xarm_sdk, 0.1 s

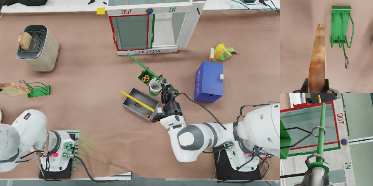R 258 -73 309, 98 20 -5, 8 -17 98, 18. L 261 750 264, 9 -58 -81, 98 17 -1, 19. Camera -50 34 1037, 33 1 -94, -1 -100 -1
right.set_servo_cartesian([257.9, -73.0, 309.3, 92.7, -10.7, 100.8])
right.set_gripper_position(185)
left.set_servo_cartesian([260.6, 750.1, 264.3, -179.2, 35.7, 100.4])
left.set_gripper_position(187)

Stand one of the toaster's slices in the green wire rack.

right.set_servo_cartesian([257.7, -73.0, 309.5, 92.7, -10.7, 100.8])
right.set_gripper_position(2)
left.set_servo_cartesian([278.1, 745.4, 244.0, -180.3, 34.9, 99.4])
